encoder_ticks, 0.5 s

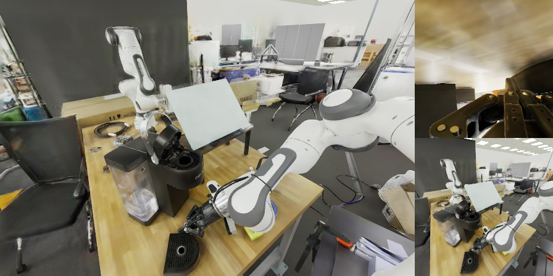R joints -54 84 50 -131 -19 203 -73, 559 211 22, 48 70 -54, -77 62 13, 0. Camera 243 395 617, 59 -63 -51, -74 -67 -3
1433,3002,2620,559,1828,4356,1221,0

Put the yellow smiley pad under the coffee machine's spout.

1374,2895,2629,463,1841,4374,1237,40
